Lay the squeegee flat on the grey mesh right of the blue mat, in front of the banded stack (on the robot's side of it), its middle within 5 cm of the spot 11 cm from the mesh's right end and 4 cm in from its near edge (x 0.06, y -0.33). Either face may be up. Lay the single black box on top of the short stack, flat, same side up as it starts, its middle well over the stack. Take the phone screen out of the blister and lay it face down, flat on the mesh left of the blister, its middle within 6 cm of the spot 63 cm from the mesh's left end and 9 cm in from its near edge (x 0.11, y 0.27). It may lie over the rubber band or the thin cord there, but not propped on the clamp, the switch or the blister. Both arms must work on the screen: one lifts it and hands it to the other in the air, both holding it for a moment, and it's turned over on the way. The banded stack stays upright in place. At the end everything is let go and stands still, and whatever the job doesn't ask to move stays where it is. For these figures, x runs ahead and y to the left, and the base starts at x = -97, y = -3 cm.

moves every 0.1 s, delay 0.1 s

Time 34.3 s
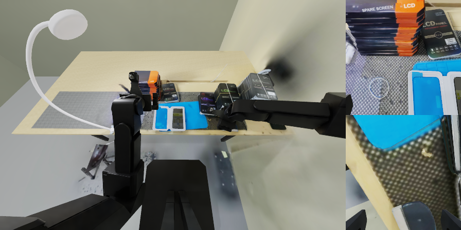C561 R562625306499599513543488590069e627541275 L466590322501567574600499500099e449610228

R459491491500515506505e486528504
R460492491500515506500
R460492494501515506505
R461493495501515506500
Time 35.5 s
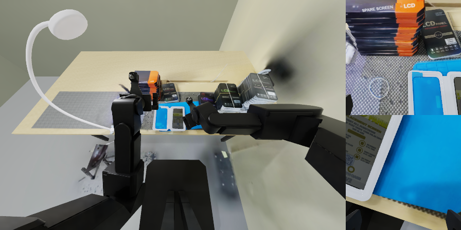C561 R524623308498597523594494533078e595567289 L466590322501567574600499500099e449610228

R473507507500518503500e462511510
R473508508500518503500e462510508
R484504506500509501500
R487503506501508501500
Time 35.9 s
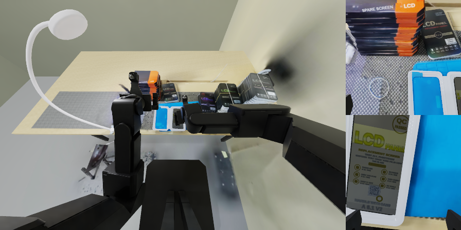C561 R514625311498597524599498513078e582571292 L466590322501567574600499500099e449610228

R490504507501512501500
R484505506500511502500
R487503502500506501500
R495505503500504500500
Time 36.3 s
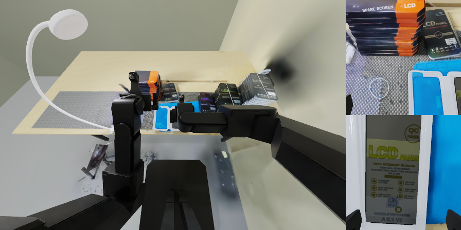C561 R509626313500597525600500500078e575574293 L466590322501567574600499500099e449610228

R496506504
R495507503
R494506502
R496506502
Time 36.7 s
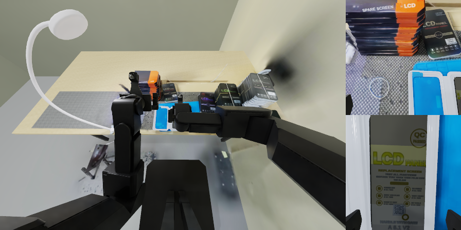C561 R508628314501597526600499499078e572576292 L466590322501567574600499500099e449610228

R496506502500502500500
R496505502
R497503501
hold
